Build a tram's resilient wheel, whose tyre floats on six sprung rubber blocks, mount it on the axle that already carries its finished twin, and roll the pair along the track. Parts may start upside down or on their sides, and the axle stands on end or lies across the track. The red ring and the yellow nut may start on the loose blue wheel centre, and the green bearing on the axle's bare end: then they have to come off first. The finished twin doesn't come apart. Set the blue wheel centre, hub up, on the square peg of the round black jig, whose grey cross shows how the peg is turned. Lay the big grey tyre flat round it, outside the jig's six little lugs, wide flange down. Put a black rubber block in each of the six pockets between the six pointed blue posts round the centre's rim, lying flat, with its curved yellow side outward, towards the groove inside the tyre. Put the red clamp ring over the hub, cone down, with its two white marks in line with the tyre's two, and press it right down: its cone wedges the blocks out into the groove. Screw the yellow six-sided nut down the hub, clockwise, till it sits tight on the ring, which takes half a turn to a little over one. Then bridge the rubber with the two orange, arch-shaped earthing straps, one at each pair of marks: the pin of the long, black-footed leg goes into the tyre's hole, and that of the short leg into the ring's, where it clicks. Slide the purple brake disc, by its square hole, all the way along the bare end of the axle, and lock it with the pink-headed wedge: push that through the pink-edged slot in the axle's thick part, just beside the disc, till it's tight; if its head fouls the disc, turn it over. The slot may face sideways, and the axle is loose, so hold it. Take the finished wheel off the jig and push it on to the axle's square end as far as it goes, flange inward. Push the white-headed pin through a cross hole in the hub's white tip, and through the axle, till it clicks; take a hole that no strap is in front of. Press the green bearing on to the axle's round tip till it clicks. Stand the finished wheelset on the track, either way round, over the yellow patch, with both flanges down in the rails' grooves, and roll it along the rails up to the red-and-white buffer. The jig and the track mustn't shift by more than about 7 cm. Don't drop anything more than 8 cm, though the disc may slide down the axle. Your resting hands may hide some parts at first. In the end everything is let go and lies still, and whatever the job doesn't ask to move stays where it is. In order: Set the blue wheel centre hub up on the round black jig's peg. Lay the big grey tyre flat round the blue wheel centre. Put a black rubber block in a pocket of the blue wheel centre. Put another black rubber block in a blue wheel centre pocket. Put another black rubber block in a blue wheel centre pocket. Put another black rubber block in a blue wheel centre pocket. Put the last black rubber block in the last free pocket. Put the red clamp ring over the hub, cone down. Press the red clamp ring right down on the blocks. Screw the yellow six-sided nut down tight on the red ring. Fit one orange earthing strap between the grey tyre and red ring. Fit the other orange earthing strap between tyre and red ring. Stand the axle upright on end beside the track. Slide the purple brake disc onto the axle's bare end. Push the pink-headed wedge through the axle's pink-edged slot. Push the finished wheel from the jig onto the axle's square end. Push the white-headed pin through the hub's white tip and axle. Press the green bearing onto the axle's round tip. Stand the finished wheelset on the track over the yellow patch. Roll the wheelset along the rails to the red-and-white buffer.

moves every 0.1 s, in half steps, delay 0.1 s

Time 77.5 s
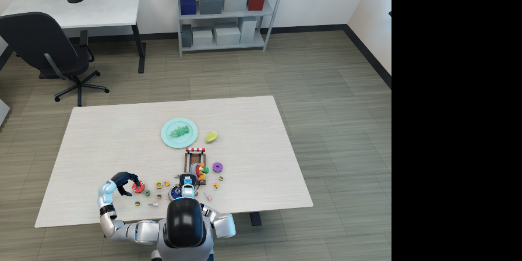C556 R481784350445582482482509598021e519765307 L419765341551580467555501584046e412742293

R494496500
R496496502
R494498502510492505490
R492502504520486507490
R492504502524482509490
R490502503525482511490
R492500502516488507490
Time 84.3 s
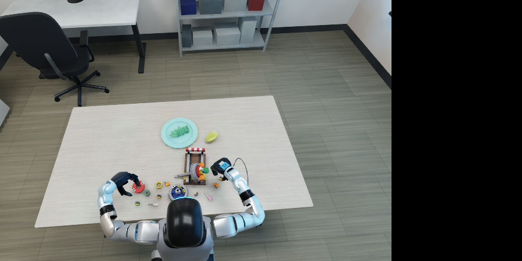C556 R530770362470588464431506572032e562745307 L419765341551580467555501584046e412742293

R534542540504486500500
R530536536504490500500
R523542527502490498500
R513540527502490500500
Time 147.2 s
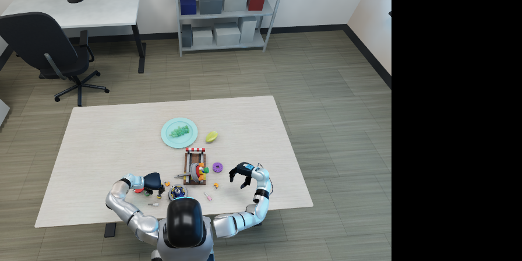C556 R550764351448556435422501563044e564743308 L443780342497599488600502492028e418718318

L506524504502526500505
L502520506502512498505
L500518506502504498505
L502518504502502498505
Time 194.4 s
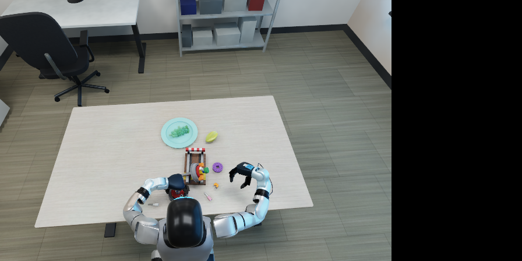C556 R550764351448556435422501563045e564743308 L471787343497599486600502496083e427747314

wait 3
L500490500
L500480500
L500470498
L500468498
L498478506500500498460
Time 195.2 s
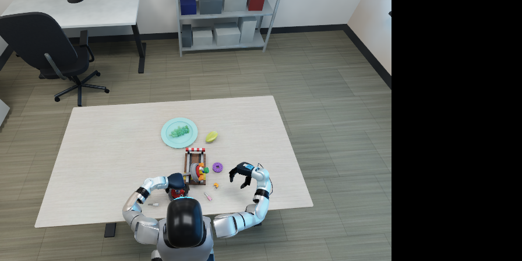C556 R550764351448556435422501563045e564743308 L471784343497599486600502496083e426746314

L497490516500502494460
L495498514498500496467
L498502504498500498480
L498502498500500500490
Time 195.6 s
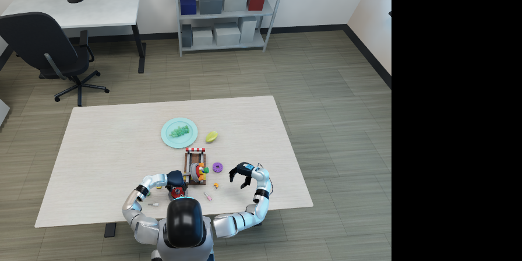C556 R550764351448556435422501563045e564743308 L471781346499599486600500497049e426745315

hold
L500508498
L498514498
L496518496498500502500
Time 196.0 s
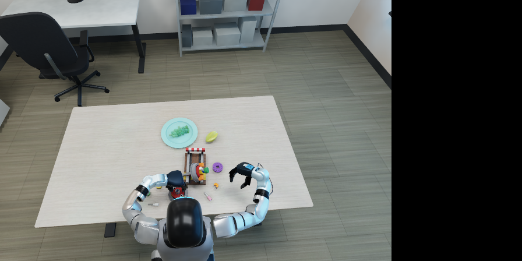C556 R550764351448556435422501563045e564743308 L471782346500599487600499497043e426745315

L492520492
L493522490496502504500
L493522490496502504500
L494516492
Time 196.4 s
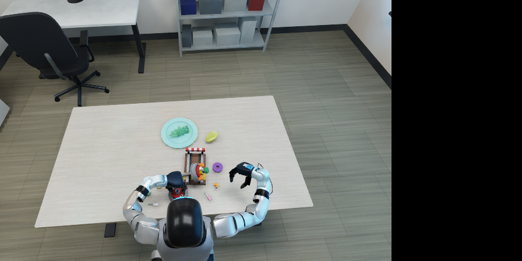C556 R550764351448556435422501563045e564743308 L471784346500599486600500497043e427746315

L494516492496500504500
L495520490496500506500
L493524490496500506500
L493528488494500506500
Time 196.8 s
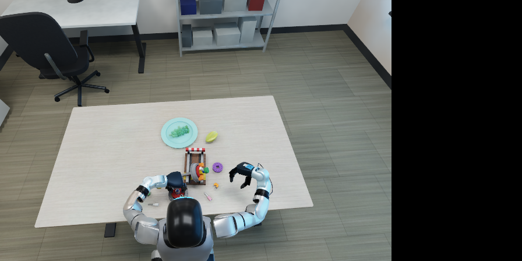C556 R550764351448556435422501563045e564743308 L470785345500599486600500497043e427746315

L493524488494500506500
L493522488494500508500
L493520488496500508500
L493520488496500508500
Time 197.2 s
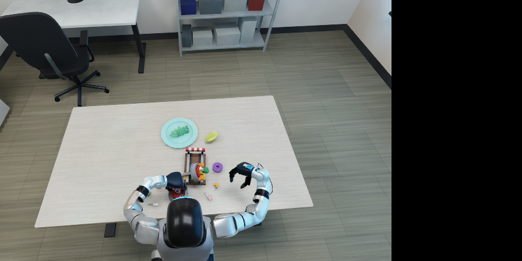C556 R550764351448556435422501563045e564743308 L470786345500599486600500496043e427746315

L493520488496500508500
L493520488494500508500
L493520488494500508500
L493520488494500508500
L493520488494500506500
L493520488496500506500
L495520488496500506500
L493520488496500506500
L493520488494498508500
L493520488494498508500
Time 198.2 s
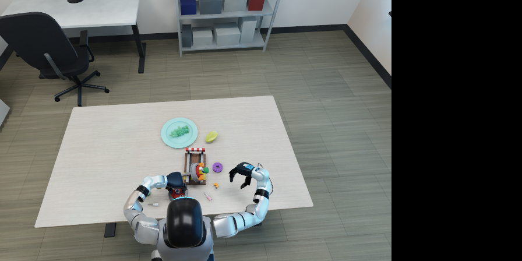C556 R550764351448556435422501563045e564743308 L470786345500599486600500496043e427746315

L493520488494498508500
L496510494498500504500
L502500500500500500500
L500482498
L500464498
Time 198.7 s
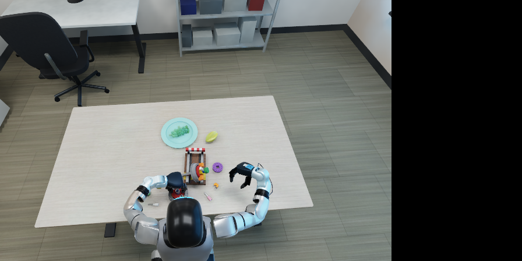C556 R550764351448556435422501563045e564743308 L470786345499599486600500496043e427746315

L502448498
L502444498
L500448498500492498500
L500452498500484498500
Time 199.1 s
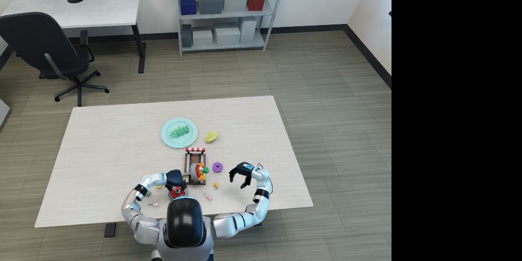C556 R550764351448556435422501563045e564743308 L470778346499599486600501497043e425744315

L496462502498472498516
L492470504498462498516
L484480507498456498511
L479484511498456498509
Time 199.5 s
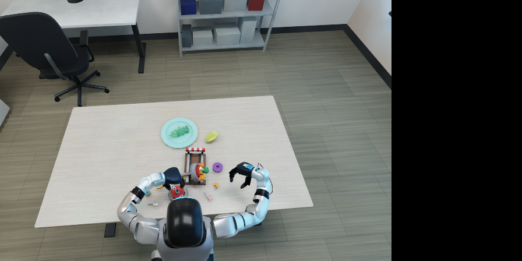C556 R550764351448556435422501563045e564743308 L469772346502599485599500514048e421743311

L473488515498456500507
L469492516498454500506
L463498518500454500506
L459502520500454500506
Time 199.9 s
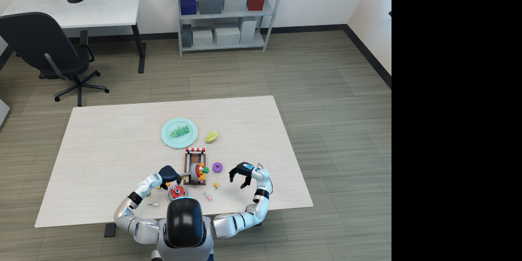C556 R550764351448556435422501563045e564743308 L466770347508598484591499541050e419744306

L455506522500454502505
L455508524500454502505
L453514524502454502505
L451516523502454502505
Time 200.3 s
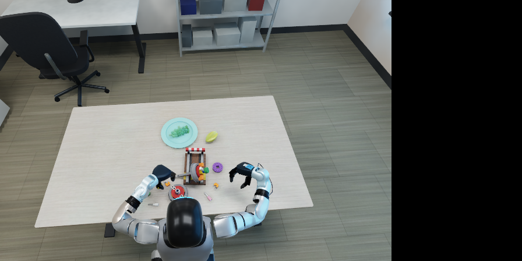C556 R550764351448556435422501563045e564743308 L459772350512598485577500564051e417746302

L453520522500456502505
L455520522500456502505
L455526522500454502505
L453528520500452502505
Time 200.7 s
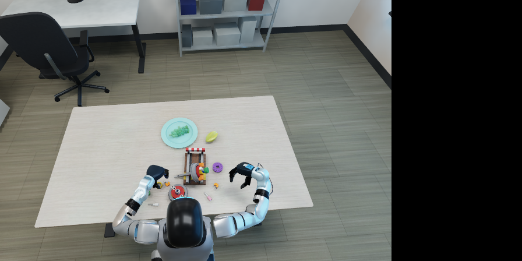C556 R550764351448556435422501563045e564743308 L453775354517598489557500582051e418748300

L455530518500452504505
L457530518500454504505
L463532514498454504505
L467534510498454504505
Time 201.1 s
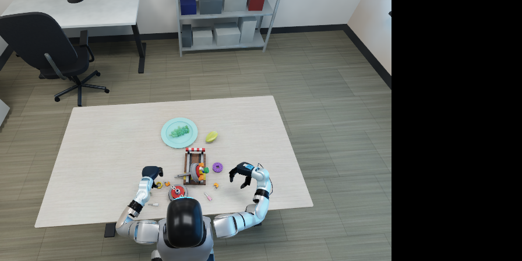C556 R550764351448556435422501563045e564743308 L448780358520598493532500595051e421751299

L474534507498454506505
L478536503498454506505
L484534499498468506505
L488528497500484506505
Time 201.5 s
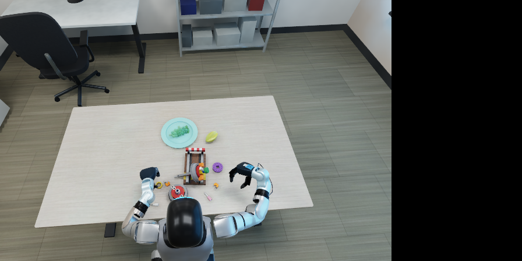C556 R550764351448556435422501563045e564743308 L445785359523597497505502600051e426755299

L492524498500494508505
L498522496500498506505
L500522496500498506505
L500520496500498506505
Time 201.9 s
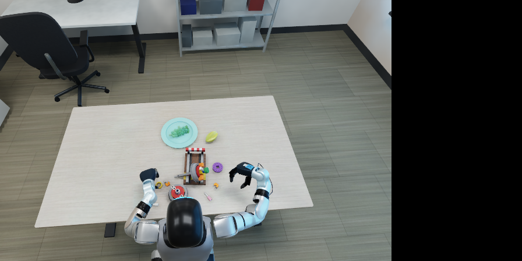C556 R550764351448556435422501563045e564743308 L445789360522598498499502600051e428757299

L498522496500500506505
L498516496500500506505
L498510494500502504505
L500506494500502504505
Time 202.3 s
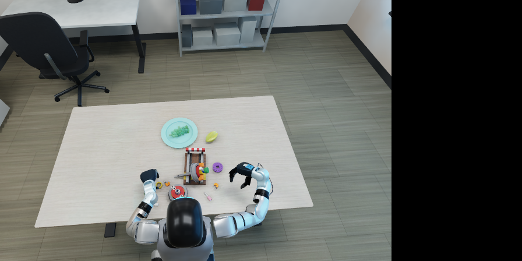C556 R550764351448556435422501563045e564743308 L445791360521598499497502600051e429758299

L500504494500502504505
L500502496500502504505
L500502496500504504505
L500502496500504504505
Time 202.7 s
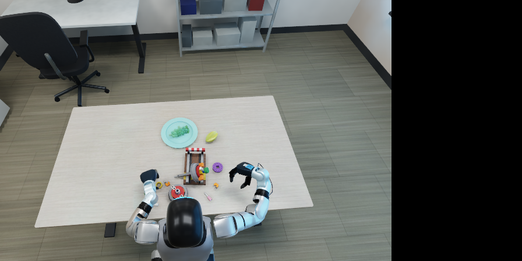C556 R550764351448556435422501563045e564743308 L445792360521598499497502600051e429758299

L500502496500504504505
L500502496500502504505
L500504496500502504505
L500504496500502504505
L500502496500504504505
L500502496500504504505
L502506492500504504505
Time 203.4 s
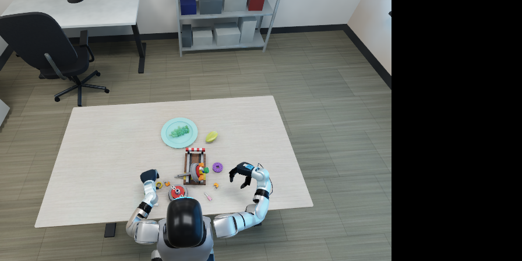C556 R550764351448556435422501563045e564743308 L445792360521598499497502600051e429758299

L505508490500504504505
L507518490500504504505
L508522492500504504505
L506526494500502504505
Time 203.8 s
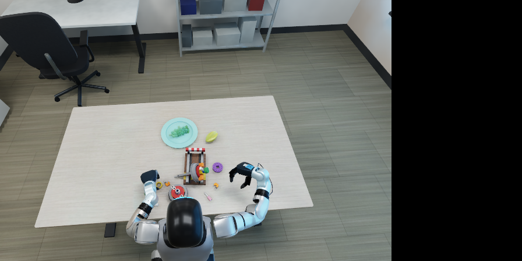C556 R550764351448556435422501563046e564743308 L446793359521598499497502600051e430758299

L502520494498502504505
L502518494498504504505
L502518494498504504505
L504520494500504504505
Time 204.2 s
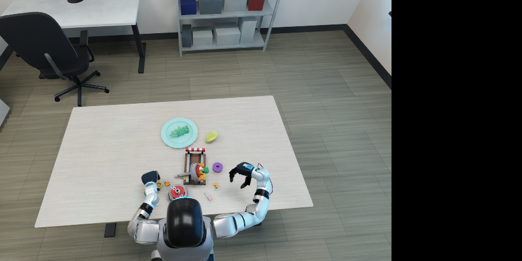C556 R550764351448556435422501563046e564743308 L446796359521598499497502600051e431759299

L506522494500504504505
L504518494500504504505
L502512494498504502505
L504506494498504502505
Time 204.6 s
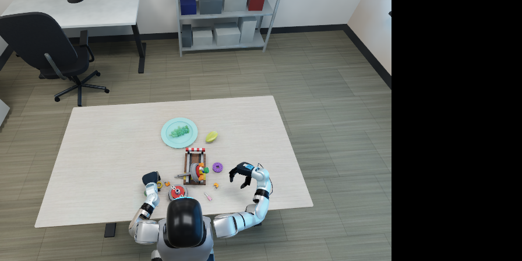C556 R550764351448556435422501563046e564743308 L446798359521598499497502600051e432759299

L504504494
L502504494
L502504494500504504468
L502504496500504504468
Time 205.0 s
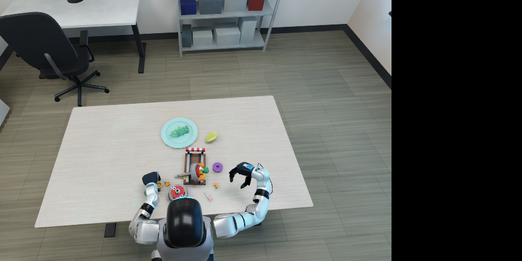C556 R550764351448556435422501563046e564743308 L446799359521598499497502600049e432759299

L502504496500504504478
L502504494500504504490
L502504494500504504490
L502504494500504504490
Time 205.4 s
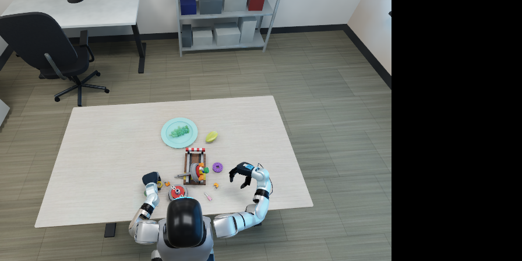C556 R550764351448556435422501563046e564743308 L446799359521598499497502600035e432759299

L502504494
L502504494
L502504494
L502504494
L502504496
L502504496
L502504496
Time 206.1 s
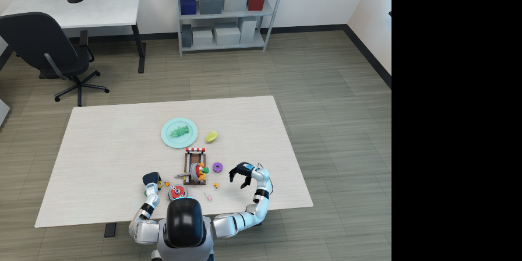C556 R550764351448556435422501563046e564743308 L446799359519598499498501600035e432759298

L502502496
L500502496
L500504496
L500504498
hold
L500504496
L500502498
L500502498
L500484496
L500464498
L504440498500502500490
L510426499502506500490
